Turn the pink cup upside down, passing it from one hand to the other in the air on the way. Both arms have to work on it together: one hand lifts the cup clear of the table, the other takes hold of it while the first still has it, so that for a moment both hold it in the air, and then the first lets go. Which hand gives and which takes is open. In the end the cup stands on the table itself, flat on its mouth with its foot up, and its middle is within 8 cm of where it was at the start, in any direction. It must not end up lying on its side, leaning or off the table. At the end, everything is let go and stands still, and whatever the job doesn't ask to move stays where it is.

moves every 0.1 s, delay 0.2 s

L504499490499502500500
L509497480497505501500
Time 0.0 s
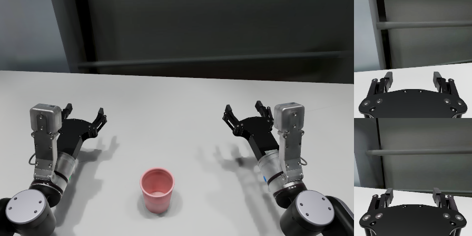C545 R542605367476495597403498476066e580603225 L453613370511498599401496510066e440605223

L515497466495509502500
L519495457494511502500
L523497450492512502500
L526497447492514503500
L529498446491515503500
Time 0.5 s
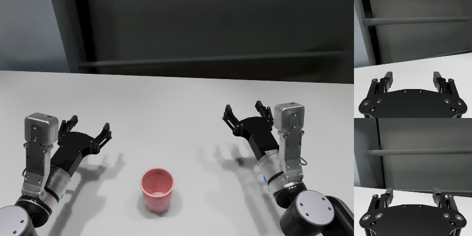C545 R542605367476495597403498476066e580603225 L462612353526508596404495527066e433602209

L530501447491515503500
L533502449491516503500
L534505450490516503500
L531504457492515503500
L529506464493513503500
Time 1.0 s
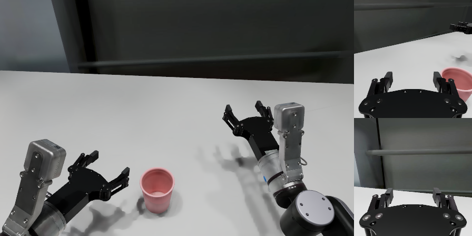C545 R542605367476495597403498476066e580603225 L476612329548524584414497550066e424595196

L522505475494509502500
L517503483496507501500
L508501492498504500500
L503501497
hold
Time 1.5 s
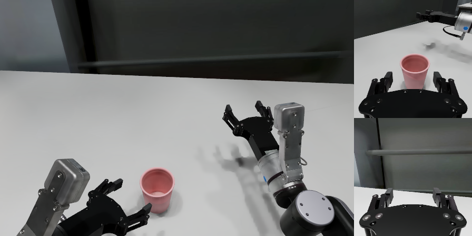C545 R542605367476495597403498476066e580603225 L487615315561534572424500565066e418590193

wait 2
L502508502
L504517505
L508524509
L511526512
L514521515
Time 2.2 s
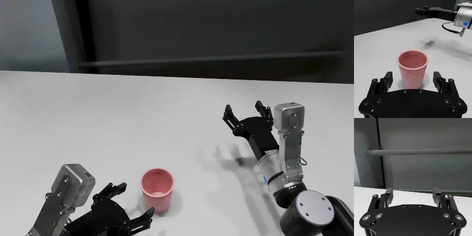C545 R542605367476495597403498476066e580603225 L489619316562534571424500565066e419592194

L515515518
L515508518
L513505516
L510502511
L507501508
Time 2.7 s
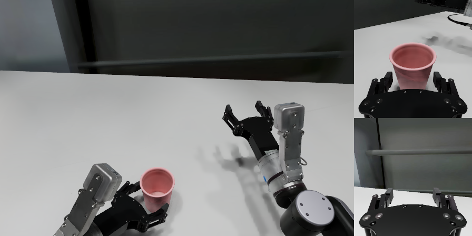C545 R542605367476495597403498476066e580603225 L495628324562534571424500565066e424597202

L503501504500500500471
L501500501500500500471
L500500500500500500478
L500500500500500500478
L500500500500500500478
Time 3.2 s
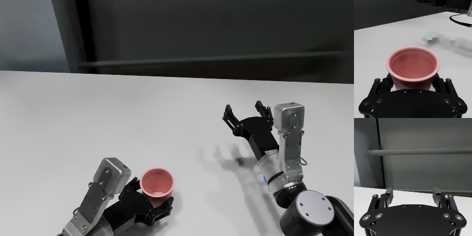C545 R542605367476495597403498476066e580603224 L498629326562534571424500565060e426599205

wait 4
R498499496498500504500 L500497500
R496499491496499508500 L500493500500499499490
R493498485493499513500 L500487501496496493490
R492498482491499516500 L500484501492494486490
R490496480491498518500e501498483 L500482503490492482490
R490496479490498519500e504497483 L500482504489492482490
R488498478490498518500 L501482505489491481490
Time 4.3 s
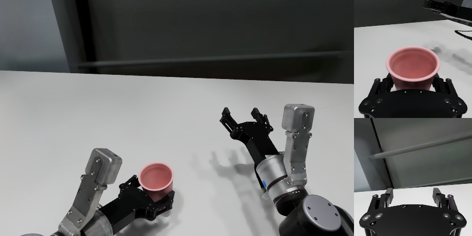C545 R539604360475501597407471476066e577603218 L498623326562531572422520559060e431600203

R487498478490498519500 L500482506489491481490
R488499480490498520500 L500485506489491481490
R489498481490499519500e502497486 L500484508490491481490
R488498481489499519500e506497488 L501486509489491481490
R485498481490498519500 L501486510489491481490
